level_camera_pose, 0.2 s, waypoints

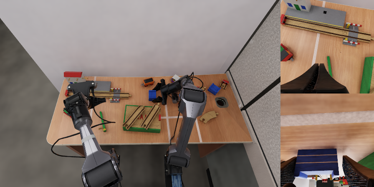R 89 900 509, -69 72 1, -2 -1 -100, 68. L -238 720 369, -9 89 45, 98 0 19, 1. Camera 921, 0 86 50, 100 0 0
R522725377431572501498499400068 L441680342491589545598500519001

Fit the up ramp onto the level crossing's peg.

R530716378433574508493504400067
